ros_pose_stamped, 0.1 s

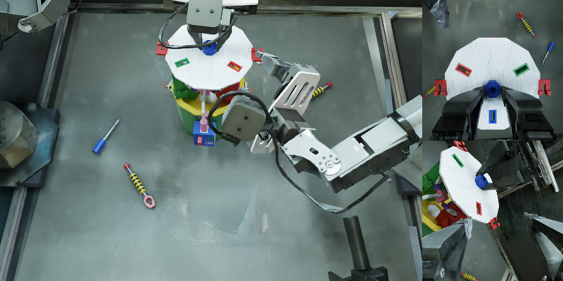R 10 -50 298, 86 45 -24, 43 -38 82, 63. L 97 23 264, -25 4 -97, 5 100 3, 24. Camera -374 3 836, 44 2 -90, 3 -100 -1
right_pose: {position: {x: 0.0098, y: -0.0505, z: 0.2979}, orientation: {x: 0.582, y: 0.532, z: 0.595, w: 0.160}}
right_gripper: {position: 0.0630}
left_pose: {position: {x: 0.0970, y: 0.0228, z: 0.2637}, orientation: {x: -0.023, y: -0.992, z: -0.016, w: 0.127}}
left_gripper: {position: 0.0238}

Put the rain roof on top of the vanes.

right_pose: {position: {x: 0.0047, y: -0.0442, z: 0.3016}, orientation: {x: 0.571, y: 0.525, z: 0.611, w: 0.161}}
right_gripper: {position: 0.0633}
left_pose: {position: {x: 0.0985, y: 0.0261, z: 0.2720}, orientation: {x: -0.028, y: -0.992, z: -0.004, w: 0.125}}
left_gripper: {position: 0.0002}
